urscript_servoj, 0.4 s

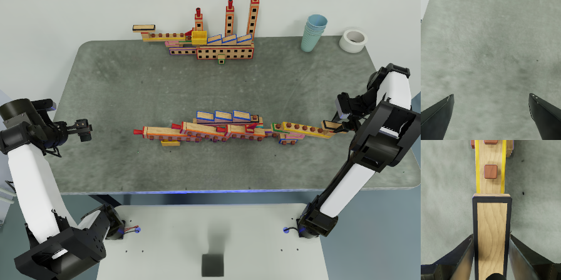R joints -29 111 94 -79 -16 -121, 321 -432 92, 0 30 -95, 100 0 0, 31. L joints 32 58 61 -58 13 18, 242 403 204, 56 10 -82, 18 -98 1, 74. Camera -125 -9 823, 48 1 -88, -1 -100 -1
servoj([-0.5101, 1.9458, 1.6349, -1.3801, -0.2879, -2.1143]) # right
rq_move(165) # right
servoj([0.5504, 1.0060, 1.0640, -1.0202, 0.2281, 0.3074]) # left
rq_move(41) # left

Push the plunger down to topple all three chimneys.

servoj([-0.4598, 1.8908, 1.6138, -1.3557, -0.2140, -2.0559]) # right
rq_move(255) # right
rq_move(40) # left
